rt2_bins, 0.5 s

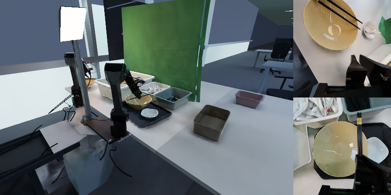R 270 -171 135, 45 -8 -89, -17 -99 0, 10. L 228 552 163, 45 21 -87, 86 -38 35, 16. Camera -410 -908 572, 66 63 -40, 70 -72 1

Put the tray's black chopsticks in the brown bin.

0 140 95 128 122 129 134 255 129 95 136 143 137 79 217
